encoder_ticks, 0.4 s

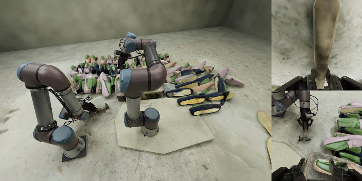R joints 80 -97 96 -82 -67 74, 443 -144 270, -3 40 -92, 100 9 0, 60. L joints 62 -67 154 -201 -122 50, 320 128 -74, 5 -64 -77, 100 10 -2, 28. Camera -480 -52 890, 70 -19 -69, -26 -97 0
2955,939,3142,1113,1291,2891,60,2756,1290,3801,-235,656,2621,28

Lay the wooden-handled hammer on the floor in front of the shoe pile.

2955,939,3142,1114,1291,2890,60,2758,1290,3800,-226,654,2622,60
